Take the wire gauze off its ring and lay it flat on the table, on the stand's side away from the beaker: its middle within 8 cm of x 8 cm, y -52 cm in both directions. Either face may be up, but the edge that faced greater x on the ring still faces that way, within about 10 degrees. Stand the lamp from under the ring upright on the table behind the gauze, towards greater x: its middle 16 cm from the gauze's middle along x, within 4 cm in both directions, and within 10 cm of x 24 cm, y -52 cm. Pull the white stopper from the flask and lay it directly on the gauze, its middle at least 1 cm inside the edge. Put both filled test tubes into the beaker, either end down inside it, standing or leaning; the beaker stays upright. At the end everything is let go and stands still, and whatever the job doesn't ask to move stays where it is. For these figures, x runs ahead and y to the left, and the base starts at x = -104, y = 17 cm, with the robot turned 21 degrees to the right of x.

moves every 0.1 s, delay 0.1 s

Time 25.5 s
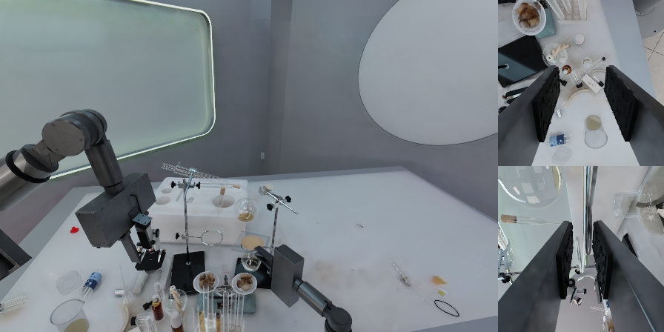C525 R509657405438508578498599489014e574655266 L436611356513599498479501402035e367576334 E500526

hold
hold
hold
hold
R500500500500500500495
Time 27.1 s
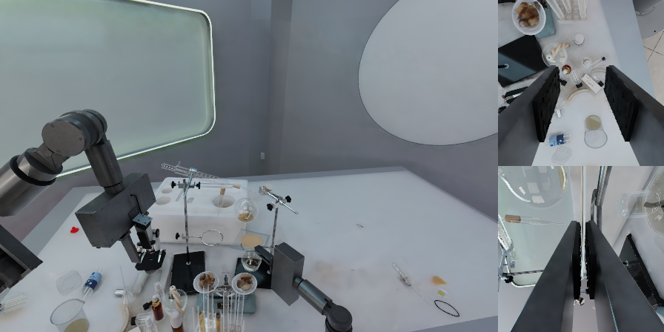C525 R509654405438507578498599489003e576655267 L436611356513599498479500402035e370580334 E500526

R498487499e508501504
R498487499e509501504
R500493500
R500498500
hold
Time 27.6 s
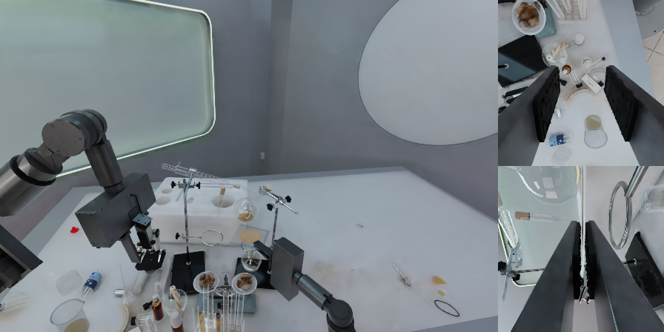C525 R508649405438507578498599490003e578656266 L436611356513599498479500402035e370580334 E500526

hold
R498496492500498500500e501501496
R495486472502494500500e503506485
R493477449504490499500e506510472
R493476433504488497500e508511463
R495480429503489495500e508510461
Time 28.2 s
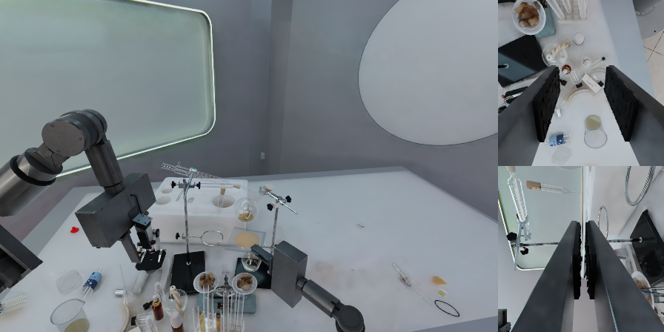C525 R505641390430505571500600494003e579658260 L436611356513599498479500402035e370580334 E500526

R499487438502491494500e507507465
R500494459501495495500e504504477
R501498484e502501490
R500500497
hold
